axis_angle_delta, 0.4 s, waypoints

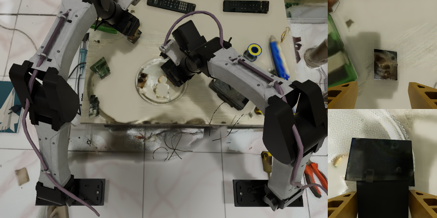R 394 -32 39, 21 27 -94, 75 -66 -2, 49. L 537 143 110, 35 -23 -91, -60 -80 -2, 51. Camera 83 16 743, 25 0 -97, 1 -100 0

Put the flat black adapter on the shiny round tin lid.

right position: 0.1 0.3 0.4; rotation: 0.40 -0.78 -0.47 1.0; gripper: 0.6
left position: -0.3 -0.1 -1.0; rotation: -0.37 0.90 -0.22 1.4; gripper: 5.1
